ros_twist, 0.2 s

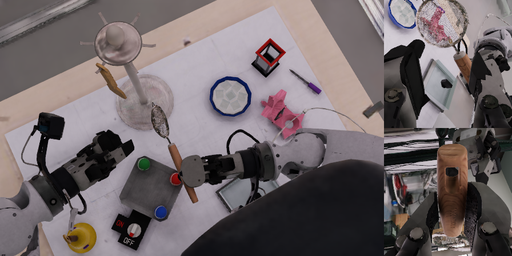R 291 5 250, 27 95 16, -1 -16 99, 23. L 389 83 292, 21 -93 -30, -51 -37 78, 36. Camera 195 35 1134, 19 -10 -98, -45 -89 0

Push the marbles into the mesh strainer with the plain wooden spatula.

right_twist: {linear: {x: 0.000, y: 0.000, z: 0.000}, angular: {x: 0.00, y: 0.00, z: 0.00}}
right_gripper: {position: 0.008}
left_twist: {linear: {x: 0.082, y: 0.000, z: 0.053}, angular: {x: 0.25, y: -0.66, z: 0.04}}
left_gripper: {position: 0.035}
